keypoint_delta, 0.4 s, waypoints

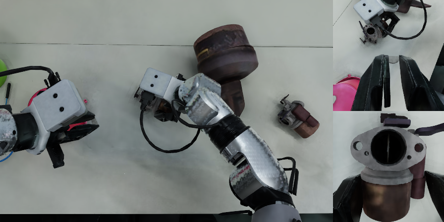R 13 693 184, -41 90 13, 37 3 93, 67. L -106 487 95, 62 73 27, 45 -6 -89, 14. Camera 721, 3 97 23, 100 -3 0

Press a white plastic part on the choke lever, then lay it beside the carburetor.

R506497505520505542492500467 L500500500493501513506499487
